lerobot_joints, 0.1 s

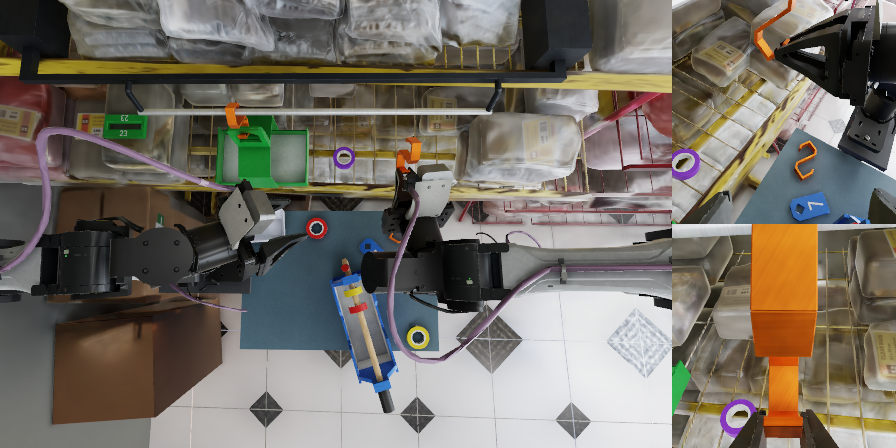R joints 91 63 46 -53 69 74, 151 -109 230, 93 15 -34, 12 -99 -9, 13. L joints -87 35 48 -38 -18 -21, 66 72 296, 35 -84 -42, -86 -46 19, 55. Camera 0 -4 775, 13 2 -99, 1 -100 -2
{"right_j1.pos": 91.1, "right_j2.pos": 62.9, "right_j3.pos": 45.8, "right_j4.pos": -52.9, "right_j5.pos": 68.5, "right_j6.pos": 74.2, "right_grip.pos": 15, "left_j1.pos": -86.5, "left_j2.pos": 35.3, "left_j3.pos": 47.7, "left_j4.pos": -38.4, "left_j5.pos": -17.7, "left_j6.pos": -20.8, "left_grip.pos": 62}

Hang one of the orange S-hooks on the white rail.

{"right_j1.pos": 86.6, "right_j2.pos": 60.7, "right_j3.pos": 45.0, "right_j4.pos": -61.6, "right_j5.pos": 73.0, "right_j6.pos": 75.8, "right_grip.pos": 0, "left_j1.pos": -87.0, "left_j2.pos": 35.5, "left_j3.pos": 47.8, "left_j4.pos": -38.8, "left_j5.pos": -19.2, "left_j6.pos": -21.3, "left_grip.pos": 63}
